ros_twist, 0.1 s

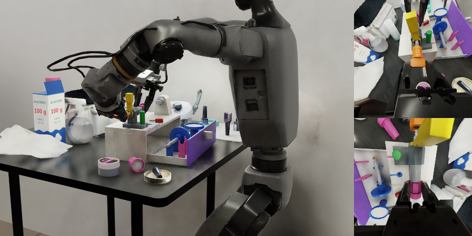R 310 64 128, 21 16 -96, 96 15 23, 22. L 292 190 129, 25 -76 -60, -96 -14 -23, 27. Camera -322 1008 340, 47 -86 -21, -88 -48 1

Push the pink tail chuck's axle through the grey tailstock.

right_twist: {linear: {x: 0.000, y: 0.000, z: 0.000}, angular: {x: 0.00, y: 0.00, z: 0.00}}
right_gripper: {position: 0.011}
left_twist: {linear: {x: 0.001, y: -0.030, z: -0.002}, angular: {x: 0.00, y: 0.00, z: 0.00}}
left_gripper: {position: 0.017}
